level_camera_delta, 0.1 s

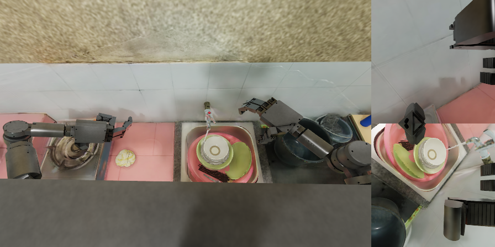R 287 657 350, -18 98 5, 14 8 -99, 123, tips -60 -29 152, -102 -169 146, -78 -189 142, -6 -90 64. L -372 676 394, -30 46 84, 95 7 30, 129, tips -62 47 147, -95 192 126, -74 219 119, -11 105 32. Base. Head 0 60. Camera 930, -2 87 49, 100 2 0

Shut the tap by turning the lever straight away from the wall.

R490507501500494500491t500496499i504506501m505507501r500500500 L500497497495496498495t500503499i502497501m502496502 B500500500
